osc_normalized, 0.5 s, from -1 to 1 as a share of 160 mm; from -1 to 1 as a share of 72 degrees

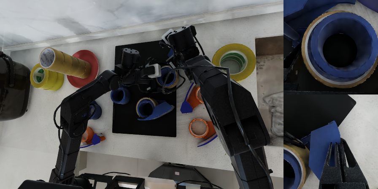R 514 -129 68, 49 32 -81, 55 -84 1, 3. L 428 -73 36, 2 -76 -64, -100 -4 1, 93. Camera 277 -211 719, 12 34 -93, -3 -94 -34

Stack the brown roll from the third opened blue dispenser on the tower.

[0.064, 0.051, -0.002, -0.005, -0.003, 0.317, 1.00, 0.000, 0.000, 0.000, 0.000, 0.000, 0.000, -0.03]
